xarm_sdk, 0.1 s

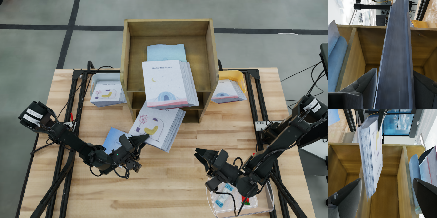R -122 -105 249, 57 82 -6, 3 5 100, 55. L -54 81 210, 56 -82 3, 0 -4 -100, 31. Camera -304 10 1029, 41 1 -91, 0 -100 -1
right.set_servo_cartesian([-122.4, -105.4, 249.2, 93.4, 0.3, 145.0])
right.set_gripper_position(582)
left.set_servo_cartesian([-53.7, 81.1, 209.6, -88.5, -1.4, -145.6])
left.set_gripper_position(326)

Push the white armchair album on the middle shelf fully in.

right.set_servo_cartesian([-122.4, -105.4, 249.2, 93.4, 0.2, 145.0])
right.set_gripper_position(586)
left.set_servo_cartesian([-39.6, 78.9, 210.2, -88.9, -0.8, -142.6])
left.set_gripper_position(0)
